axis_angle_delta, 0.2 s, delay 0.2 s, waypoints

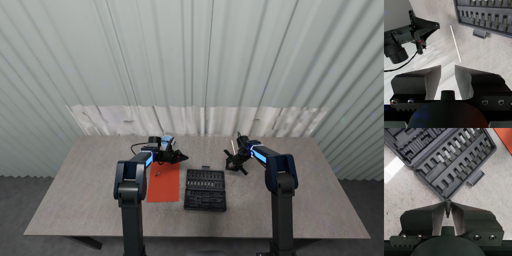R 448 -153 108, 7 40 -91, 72 62 32, 11. L 456 83 204, 17 -87 -47, 30 50 -81, 22. Camera -56 67 1016, 67 -2 -74, -3 -100 0

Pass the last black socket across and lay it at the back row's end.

right position: 0.2 5.7 3.6; rotation: 0.43 -0.55 0.71 27.2; gripper: 0.0
left position: 0.3 -1.0 -0.1; rotation: -0.22 -0.87 -0.45 0.4; gripper: 2.2
